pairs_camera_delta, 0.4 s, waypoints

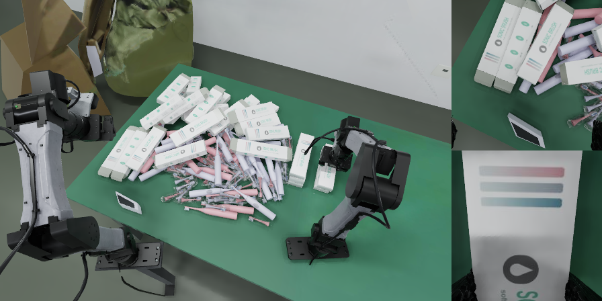R 406 60 962, 7 41 91, 93 30 -20, 54. L -372 -49 708, -1 10 99, 100 -4 1, 94. Camera 884, 0 -56 -83

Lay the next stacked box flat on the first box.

R: position x=+0 y=-4 z=+0 rotation rx=+0.6 ry=+0.0 rz=+0.4 grip=-41 | L: position x=+0 y=+0 z=+0
